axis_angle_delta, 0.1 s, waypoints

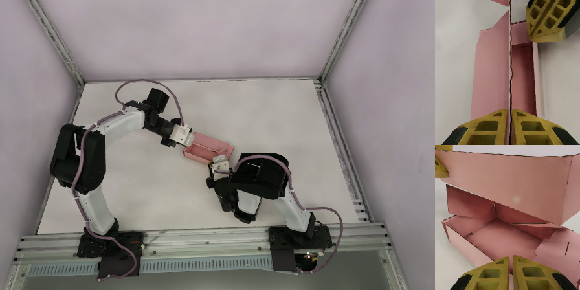R 270 -34 61, 95 26 -15, 26 -97 1, 0. L 327 53 118, -2 -70 -72, -85 39 -36, 1. Camera -179 -23 900, 53 -3 -85, -4 -100 1

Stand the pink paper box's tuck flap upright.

right position: 0.0 0.0 0.1; rotation: 0.88 -0.44 0.20 0.2
left position: 0.0 0.0 0.2; rotation: -0.82 0.24 0.52 0.7; gripper: 0.0
